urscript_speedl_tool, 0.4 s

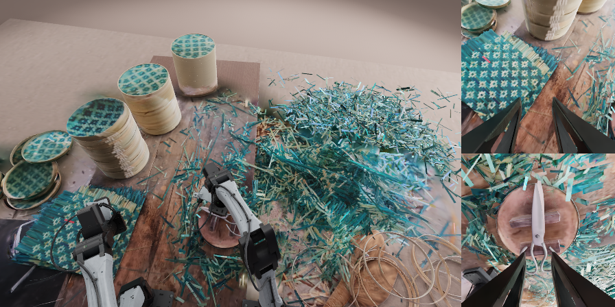R -34 927 364, -1 100 -2, 37 2 93, 39. L -425 854 296, -27 77 57, 90 -1 43, 47. Camera 1111, 0 82 57, 100 0 0

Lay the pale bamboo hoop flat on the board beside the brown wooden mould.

speedl(in_tool([-0.129, 0.144, 0.015, -0.03, 0.03, 1.02]), a=5) # right
rq_move(157) # right
speedl(in_tool([0.000, 0.000, 0.000, 0.00, 0.00, 0.00]), a=5) # left
rq_move(135) # left
